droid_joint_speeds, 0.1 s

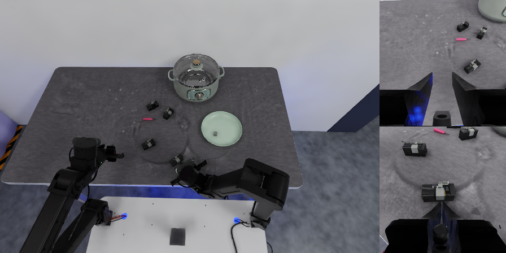R joints 66 98 29 28 26 20, 219 0 29, 68 44 -59, 55 -84 1, 1. L joints -12 37 39 -43 -7 -6, 231 280 184, 76 -2 -64, -3 -100 0, 32. Camera -122 -44 926, 52 1 -86, 1 -100 -1

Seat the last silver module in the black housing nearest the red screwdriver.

[-0.08, -0.61, -0.28, -0.38, 0.06, 0.06, 0.64, -0.89, 0.43, 0.03, 0.21, -0.64, -0.60, 0.63]
